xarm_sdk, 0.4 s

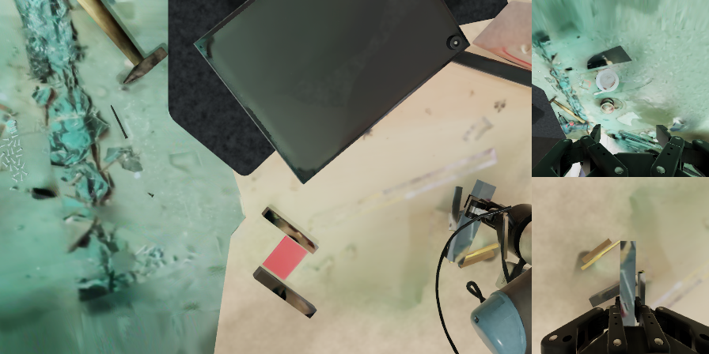R 402 -625 38, 0 0 -100, 30 95 0, 24. L 373 361 414, 47 0 -88, 1 100 0, 88. Camera 672 -80 974, -23 -20 -95, 5 -98 19
right.set_servo_cartesian([402.1, -625.1, 37.8, 180.0, -0.1, 162.5])
right.set_gripper_position(230)
left.set_servo_cartesian([373.0, 361.2, 413.6, 179.8, 27.8, 179.5])
left.set_gripper_position(850)

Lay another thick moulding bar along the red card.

right.set_servo_cartesian([399.4, -617.5, 72.3, 180.0, 0.0, 162.6])
right.set_gripper_position(0)
